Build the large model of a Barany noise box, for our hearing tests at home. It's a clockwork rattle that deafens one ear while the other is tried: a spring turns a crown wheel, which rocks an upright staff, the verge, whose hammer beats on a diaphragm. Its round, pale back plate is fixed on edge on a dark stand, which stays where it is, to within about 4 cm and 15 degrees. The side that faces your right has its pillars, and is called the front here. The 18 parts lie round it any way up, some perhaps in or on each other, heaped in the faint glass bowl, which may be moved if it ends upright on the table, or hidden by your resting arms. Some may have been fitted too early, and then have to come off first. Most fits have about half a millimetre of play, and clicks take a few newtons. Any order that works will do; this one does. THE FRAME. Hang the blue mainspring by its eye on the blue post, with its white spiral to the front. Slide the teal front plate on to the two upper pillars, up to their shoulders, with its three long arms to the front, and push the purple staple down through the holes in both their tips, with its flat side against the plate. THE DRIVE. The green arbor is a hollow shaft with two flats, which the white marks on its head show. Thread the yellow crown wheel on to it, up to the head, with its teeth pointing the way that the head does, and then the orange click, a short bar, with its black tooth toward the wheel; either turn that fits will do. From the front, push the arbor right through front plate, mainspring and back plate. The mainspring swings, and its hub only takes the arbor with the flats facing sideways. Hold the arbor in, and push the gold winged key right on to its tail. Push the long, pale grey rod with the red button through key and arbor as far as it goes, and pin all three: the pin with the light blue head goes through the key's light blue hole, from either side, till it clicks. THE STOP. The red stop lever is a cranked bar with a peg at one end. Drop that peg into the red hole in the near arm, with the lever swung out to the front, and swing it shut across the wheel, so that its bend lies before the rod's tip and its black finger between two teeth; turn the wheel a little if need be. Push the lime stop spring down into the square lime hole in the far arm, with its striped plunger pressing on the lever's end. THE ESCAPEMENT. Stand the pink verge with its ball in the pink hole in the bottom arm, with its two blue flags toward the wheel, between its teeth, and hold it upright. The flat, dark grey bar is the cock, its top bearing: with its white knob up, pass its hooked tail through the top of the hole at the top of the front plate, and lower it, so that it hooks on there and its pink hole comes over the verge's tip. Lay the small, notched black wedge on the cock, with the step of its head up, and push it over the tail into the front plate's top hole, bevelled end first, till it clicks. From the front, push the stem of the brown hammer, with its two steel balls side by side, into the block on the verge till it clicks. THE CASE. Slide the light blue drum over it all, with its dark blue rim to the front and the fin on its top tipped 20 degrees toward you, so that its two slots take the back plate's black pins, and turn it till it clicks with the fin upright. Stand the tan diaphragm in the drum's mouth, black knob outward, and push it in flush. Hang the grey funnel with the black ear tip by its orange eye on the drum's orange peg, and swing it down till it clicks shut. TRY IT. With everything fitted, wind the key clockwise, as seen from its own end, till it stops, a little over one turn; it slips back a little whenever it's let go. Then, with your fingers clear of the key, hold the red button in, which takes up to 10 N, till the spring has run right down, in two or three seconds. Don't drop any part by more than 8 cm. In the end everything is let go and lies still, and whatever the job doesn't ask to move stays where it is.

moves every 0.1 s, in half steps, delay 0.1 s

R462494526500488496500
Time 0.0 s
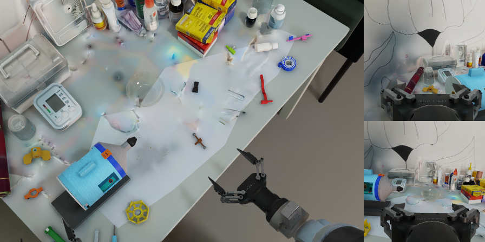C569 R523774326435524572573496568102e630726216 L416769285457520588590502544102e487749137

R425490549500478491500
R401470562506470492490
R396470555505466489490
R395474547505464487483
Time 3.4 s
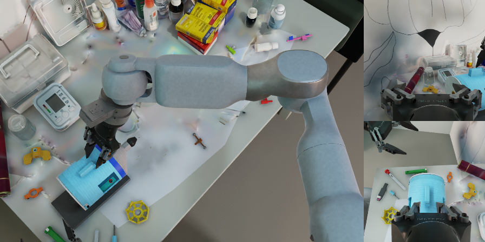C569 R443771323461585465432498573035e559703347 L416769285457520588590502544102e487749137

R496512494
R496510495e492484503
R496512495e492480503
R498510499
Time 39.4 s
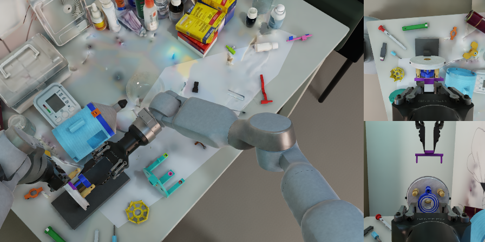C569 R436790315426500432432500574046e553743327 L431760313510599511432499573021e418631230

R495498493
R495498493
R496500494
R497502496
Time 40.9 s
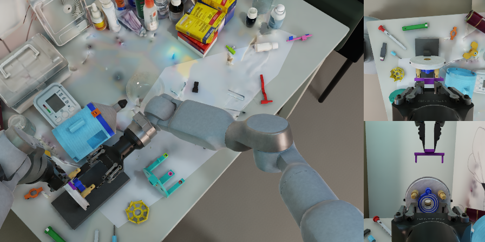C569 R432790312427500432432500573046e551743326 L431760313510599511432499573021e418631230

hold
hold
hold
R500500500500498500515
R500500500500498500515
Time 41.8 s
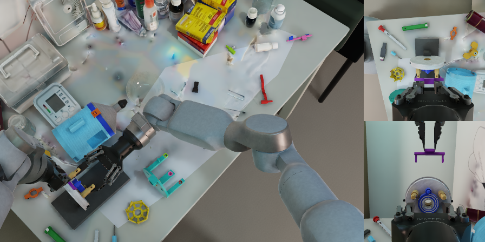C569 R432790312427500432432500573059e551743326 L431760313510599511432499573021e418631230

hold
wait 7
R510500512
R522500523
R543500544504502497500
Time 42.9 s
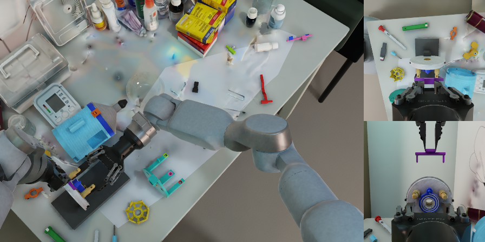C569 R434790313428500431431501572059e553742327 L431760313510599511432499573021e418631230

R557498560509500496500
R575498565518498487495
R583498562523496481495
R593496556524496479492
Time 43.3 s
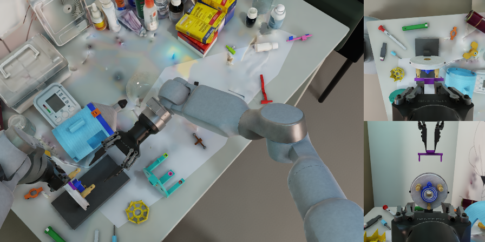C569 R449790325429514431430499572056e563736332 L431760313510599511432499573021e418631230

R592498549523496481494
R597500543521498481493
R598502541519500480495
R600506538519500480492
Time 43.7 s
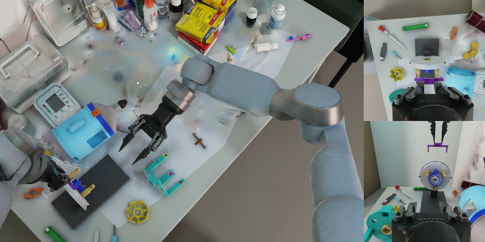C569 R468791335434535434429499571048e580725338 L431760313510599511432499573021e418631230

R598508537522502480494
R595522529526506475490
R591532520528508472492
R542542488523506478495
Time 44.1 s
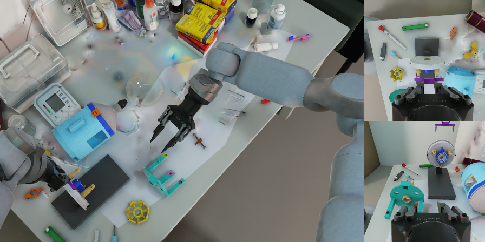C569 R487796342440558445432499574037e594717339 L431760313510599511432499573021e418631230

R493550465517504484500
R483532462506500492500e496518494
R495510479e501516494
hold
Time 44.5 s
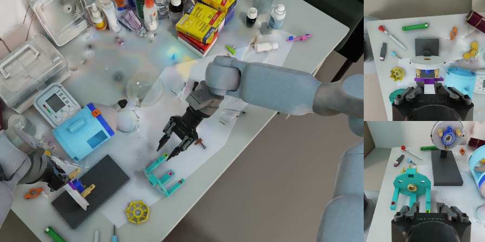C569 R486803337443566451434499575036e598716338 L431760313510599511432499573021e418631230

hold
hold
hold
R490510493
R483520485
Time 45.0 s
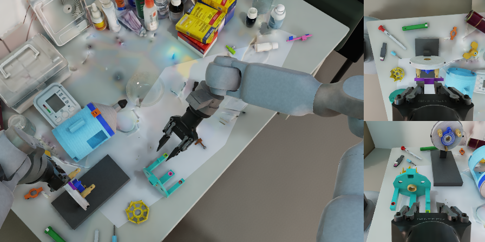C569 R486803337443566451434498575036e598717338 L431760313510599511432499573021e418631230

R481522479
R489516486
R492514489
R491514491
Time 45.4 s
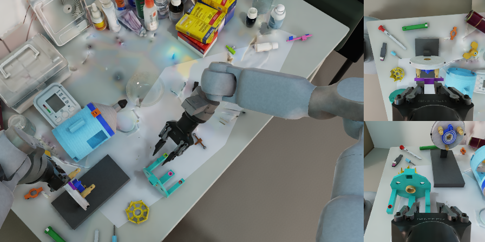C569 R483806335443566451434498575036e596719338 L431760313510599511432499573021e418631230

R490514488
R492514489
R495510493
R497510492
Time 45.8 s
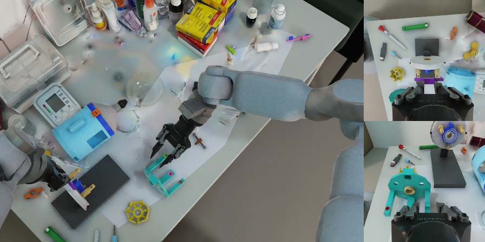C569 R481808333443566451434499575036e595720338 L431760313510599511432499573021e418631230

R493510492
R496510491
R498506495501500498464
R501502498501500498464
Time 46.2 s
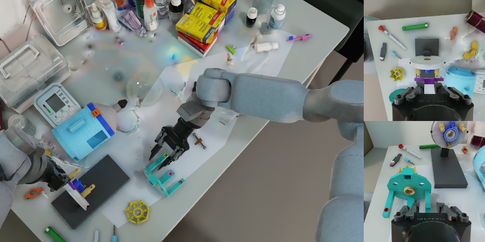C569 R480810332443566451434499575031e594720337 L431760313510599511432499573021e418631230

R499500497500500500475
R498500499500500500490
R498500499500500500490
R498500499500500500490
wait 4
R500492500
R500484500
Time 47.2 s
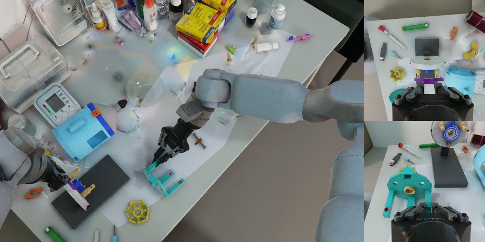C569 R480810332443567451434499575011e594720338 L431760313510599511432499573021e418631230

R500468500
R502456501
R473434513
R448420523503498499490
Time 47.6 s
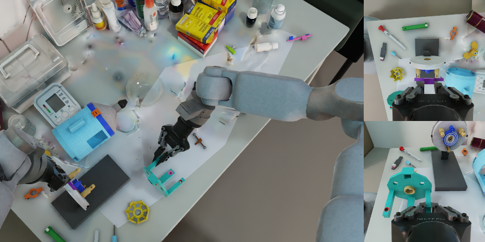C569 R480803332444567451434500575011e593718339 L431760313510599511432499573021e418631230

R428436526
R425462524
R430484523501498498490
R452486518
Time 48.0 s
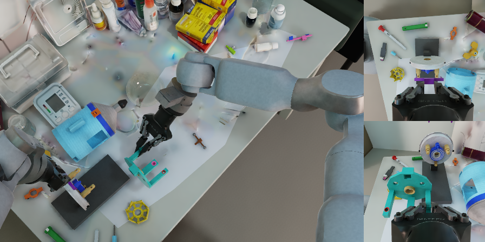C569 R467794336445568451433499574011e585717341 L431760313510599511432499573021e418631230

R449490517e452514502
R441498515503500499490e439518500
R421492509
R449494508
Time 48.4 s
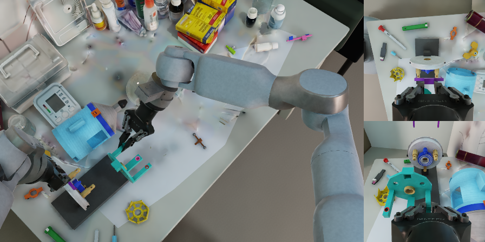C569 R454793338446569452432499573011e573719342 L431760313510599511432499573021e418631230

R456494502
R459498493501500498490
R455496484
R463498488
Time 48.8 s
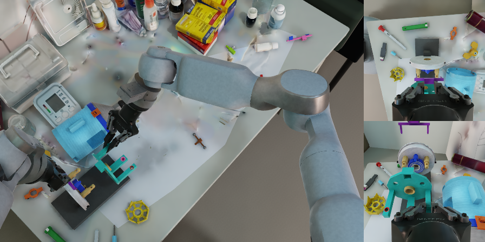C569 R445792337447569452432498573011e564719342 L431760313510599511432499573021e418631230

R474502494
R479500492
R485498490
R489498490
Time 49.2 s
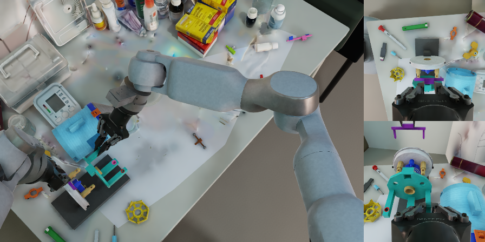C569 R441793335447570452432499574011e560720342 L431760313510599511432499573021e418631230

R489498490
R489498490
R488498489
R493498492
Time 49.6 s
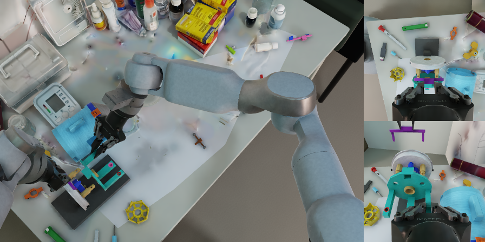C569 R439793333447570452432499574011e559720342 L431760313510599511432499573021e418631230

R496498495
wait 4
R498500499
R494500495
R492500494
